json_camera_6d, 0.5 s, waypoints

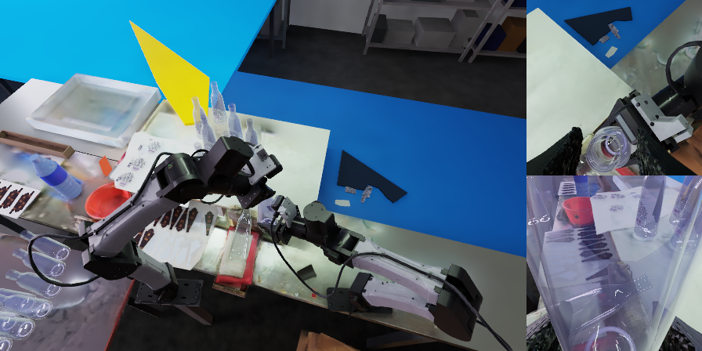R 9 124 816, -83 -19 52, 48 -72 50, 60. L 9 31 689, 65 12 75, 46 73 -51, 43. Camera 960, -1 -57 -82
{"right": {"position": [0.009, 0.124, 0.816], "rotation": [-0.284, -0.669, -0.687, 0.478, -0.720, 0.503], "gripper": 0.060}, "left": {"position": [0.009, 0.031, 0.689], "rotation": [0.610, -0.674, -0.416, 0.457, 0.728, -0.511], "gripper": 0.043}}

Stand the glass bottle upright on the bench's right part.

{"right": {"position": [0.109, 0.087, 0.824], "rotation": [-0.199, -0.703, -0.682, 0.709, -0.584, 0.395], "gripper": 0.020}, "left": {"position": [-0.080, 0.039, 0.695], "rotation": [0.584, -0.738, -0.336, 0.576, 0.670, -0.469], "gripper": 0.042}}
